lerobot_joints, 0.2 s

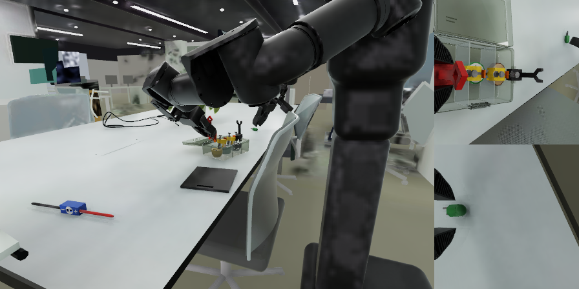R joints -37 -92 63 -119 58 -13 48, 390 -441 43, 45 -18 -88, 40 92 1, 32. L joints -58 43 -67 -84 25 7 -73, 441 68 96, -25 -71 -65, -94 33 1, 24. Camera 89 833 297, 38 -89 -28, -92 -39 -1
{"right_j1.pos": -37.1, "right_j2.pos": -91.7, "right_j3.pos": 63.4, "right_j4.pos": -118.9, "right_j5.pos": 58.2, "right_j6.pos": -12.7, "right_j7.pos": 47.8, "right_grip.pos": 34, "left_j1.pos": -58.4, "left_j2.pos": 43.4, "left_j3.pos": -66.8, "left_j4.pos": -84.2, "left_j5.pos": 25.1, "left_j6.pos": 7.3, "left_j7.pos": -73.1, "left_grip.pos": 25}

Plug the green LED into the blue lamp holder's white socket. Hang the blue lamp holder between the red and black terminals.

{"right_j1.pos": -36.2, "right_j2.pos": -92.6, "right_j3.pos": 64.4, "right_j4.pos": -119.5, "right_j5.pos": 60.7, "right_j6.pos": -11.0, "right_j7.pos": 46.3, "right_grip.pos": 35, "left_j1.pos": -58.4, "left_j2.pos": 43.4, "left_j3.pos": -66.8, "left_j4.pos": -84.2, "left_j5.pos": 25.1, "left_j6.pos": 7.3, "left_j7.pos": -73.1, "left_grip.pos": 13}
